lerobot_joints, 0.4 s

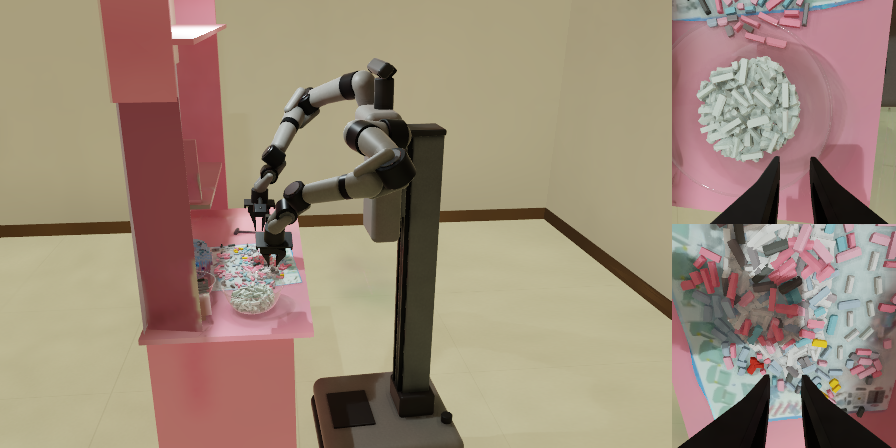R joints -67 44 -88 -109 15 52 -37, 422 -130 137, 7 0 -100, 100 0 7, 20. L joints -6 87 -22 -140 6 27 -53, 393 205 150, 6 -34 -94, -100 0 -6, 19. Torso joints 659. Base. Camera 455 1811 850, -14 -93 -34, -99 15 0
{"right_j1.pos": -66.5, "right_j2.pos": 43.8, "right_j3.pos": -88.3, "right_j4.pos": -108.9, "right_j5.pos": 15.0, "right_j6.pos": 52.4, "right_j7.pos": -36.8, "right_grip.pos": 22, "left_j1.pos": -5.8, "left_j2.pos": 87.1, "left_j3.pos": -21.7, "left_j4.pos": -140.2, "left_j5.pos": 6.2, "left_j6.pos": 26.9, "left_j7.pos": -52.9, "left_grip.pos": 21, "t1.pos": 659.4, "forward.pos": 0.0, "left.pos": 0.0, "turn_left.pos": 0.0}

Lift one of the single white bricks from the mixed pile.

{"right_j1.pos": -66.5, "right_j2.pos": 43.8, "right_j3.pos": -88.3, "right_j4.pos": -108.9, "right_j5.pos": 15.0, "right_j6.pos": 52.4, "right_j7.pos": -36.8, "right_grip.pos": 23, "left_j1.pos": -5.8, "left_j2.pos": 87.1, "left_j3.pos": -21.7, "left_j4.pos": -140.2, "left_j5.pos": 6.2, "left_j6.pos": 26.9, "left_j7.pos": -52.9, "left_grip.pos": 22, "t1.pos": 659.4, "forward.pos": 19.6, "left.pos": -3.1, "turn_left.pos": 0.1}
